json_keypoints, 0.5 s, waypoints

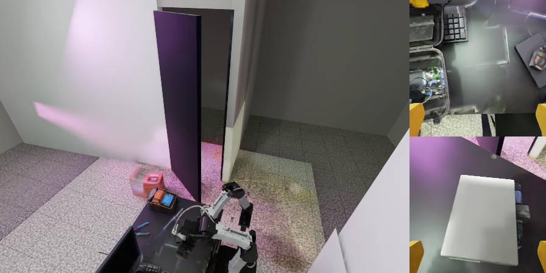R 275 -79 179, 44 -61 -66, -80 -59 2, 93. L 275 268 452, 50 -1 -87, -2 -100 1, 94. Camera -4 747 1519, 26 -77 -58, -95 -32 0
{"right": {"points": [222.6, -5.6, 257.7, 320.4, -45.8, 177.8, 229.8, -112.6, 179.9]}, "left": {"points": [215.0, 269.4, 556.0, 273.6, 210.9, 452.1, 275.4, 324.9, 451.5]}}

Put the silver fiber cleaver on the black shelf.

{"right": {"points": [224.3, -19.1, 218.7, 326.8, -64.8, 147.7, 235.7, -132.6, 150.8]}, "left": {"points": [215.0, 269.4, 556.0, 273.7, 210.9, 452.2, 275.5, 324.9, 451.6]}}
